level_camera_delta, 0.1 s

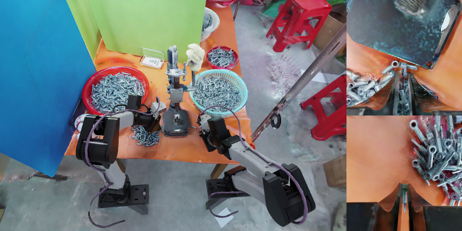R 152 870 373, -27 81 52, 86 -3 50, 6. L -80 860 458, 71 66 26, 47 -15 -87, 12. Camera 894, -1 85 52, 100 1 0

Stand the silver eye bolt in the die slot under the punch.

R500500500500500500494 L505503503498499503499
